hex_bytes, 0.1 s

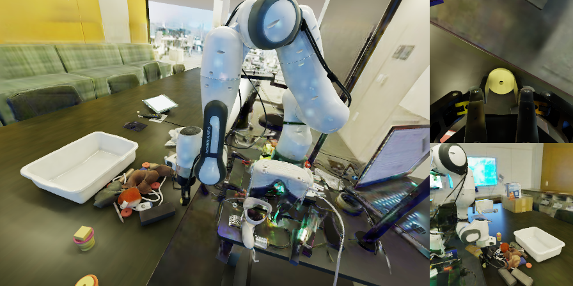R -39 618 502, 0 100 0, 20 0 -98, 38. Camera 634, 8 53 85, 99 -15 0

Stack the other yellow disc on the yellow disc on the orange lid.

7C3847771800800800FF9
